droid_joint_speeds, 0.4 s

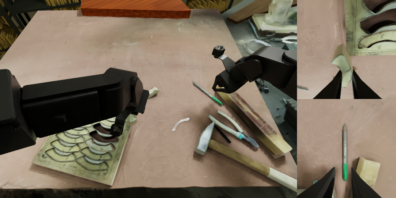R joints -96 35 112 -55 -101 19 55, 634 -253 70, 30 23 -93, 61 -79 0, 27. L joints 98 -14 -108 80 -63 -45 56, 548 38 63, 21 -7 -98, 28 96 -1, 17. Camera 275 -7 500, 58 -1 -81, -1 -100 0

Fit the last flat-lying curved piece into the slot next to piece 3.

[0.00, 0.00, 0.00, 0.00, 0.00, 0.00, 0.00, 0.73, -0.27, -0.05, 0.65, 0.15, 0.49, -1.53, -0.69, 1.00]
